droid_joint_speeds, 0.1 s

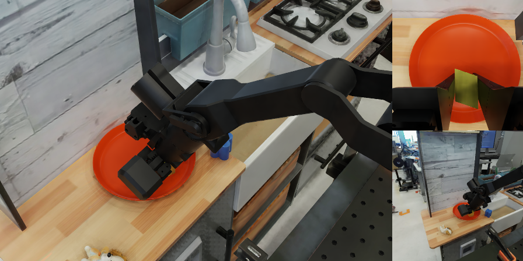R joints 6 166 124 -18 -1 0, 611 66 28, 49 6 -87, 11 -99 0, 21. Camera 229 362 675, 45 -47 -76, -72 -69 0

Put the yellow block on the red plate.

[0.00, 0.02, -0.01, 0.03, 0.00, 0.00, 1.00]
